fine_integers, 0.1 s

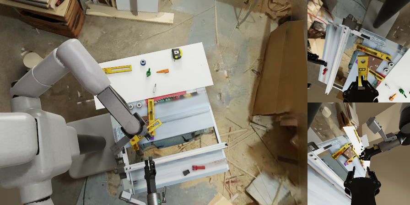R 414 -173 199, 9 92 -38, 47 30 83, 45. L 437 -42 139, 17 -10 -98, -40 90 -16, 10. Camera 460 -84 1135, 4 18 -98, 97 -23 0
41367,-17347,19860,-6630,-23645,-16258,4509,43687,-4178,13888,-6388,29196,-1991,1050

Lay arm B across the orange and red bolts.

40931,-18651,17885,-9760,-22549,-13961,4558,42815,-5783,9127,-4234,28548,359,0
